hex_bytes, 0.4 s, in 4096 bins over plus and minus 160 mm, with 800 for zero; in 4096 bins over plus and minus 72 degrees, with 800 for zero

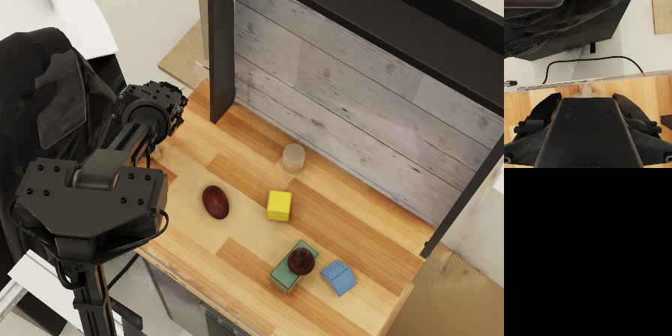R -130 813 421, -19 96 19, 67 -1 74, 51. Camera 853, 0 90 43, 100 0 0

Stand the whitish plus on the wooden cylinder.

7E180288080480780118F
